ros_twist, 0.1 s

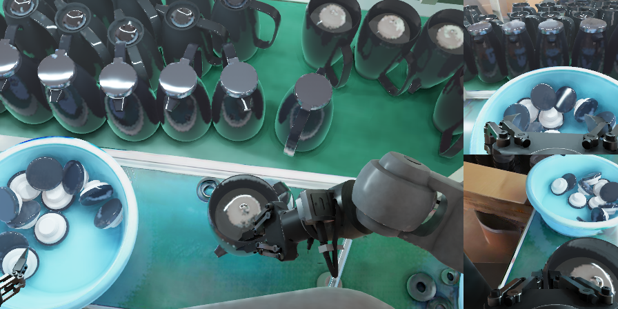R 238 -71 280, -1 62 -78, 100 4 2, 9. L 304 350 231, 80 -18 -57, -25 -97 -4, 89. Camera 109 -38 1087, 34 -5 -94, -14 -99 0

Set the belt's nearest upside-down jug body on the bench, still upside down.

right_twist: {linear: {x: -0.067, y: 0.133, z: -0.009}, angular: {x: 0.03, y: 0.08, z: 0.27}}
right_gripper: {position: 0.000}
left_twist: {linear: {x: 0.000, y: 0.000, z: 0.000}, angular: {x: 0.00, y: 0.00, z: 0.00}}
left_gripper: {position: 0.089}
